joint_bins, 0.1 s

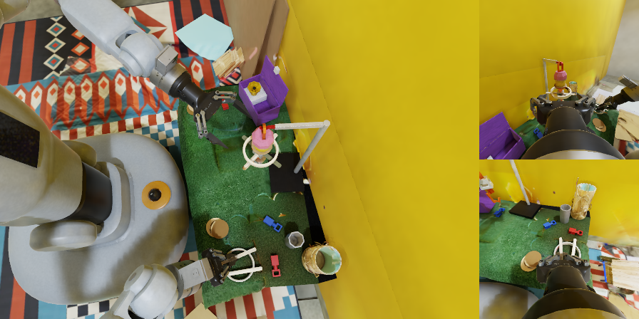R joints -42 20 -37 119 84 -19 41, 410 -241 20, 57 11 -81, 19 -98 0, 9. L joints 40 -26 21 -124 -59 12 -6, 480 39 243, 66 -69 -31, -72 -69 -1, 99. Camera 422 -247 848, 7 34 -94, 98 -19 0

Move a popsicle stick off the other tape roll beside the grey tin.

129 126 130 132 131 126 130 12 128 128 128 128 128 128 128 255
